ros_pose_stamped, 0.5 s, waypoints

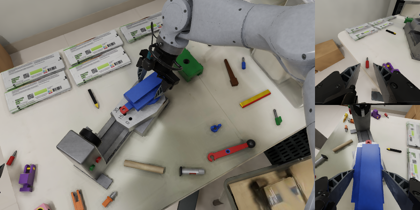R 491 -142 120, -11 50 -86, 97 24 2, 66. L 496 337 56, 60 -49 -64, -63 -78 0, 33. Camera 117 23 809, 41 -21 -89, -47 -89 0
right_pose: {position: {x: 0.4914, y: -0.1423, z: 0.1198}, orientation: {x: -0.593, y: -0.760, z: -0.171, w: 0.205}}
right_gripper: {position: 0.0661}
left_pose: {position: {x: 0.4963, y: 0.3367, z: 0.0562}, orientation: {x: 0.852, y: -0.303, z: 0.401, w: 0.143}}
left_gripper: {position: 0.0330}

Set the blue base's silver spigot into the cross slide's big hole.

right_pose: {position: {x: 0.4910, y: -0.1422, z: 0.1095}, orientation: {x: -0.593, y: -0.760, z: -0.170, w: 0.204}}
right_gripper: {position: 0.0257}
left_pose: {position: {x: 0.4963, y: 0.3367, z: 0.0561}, orientation: {x: 0.852, y: -0.303, z: 0.401, w: 0.143}}
left_gripper: {position: 0.0326}
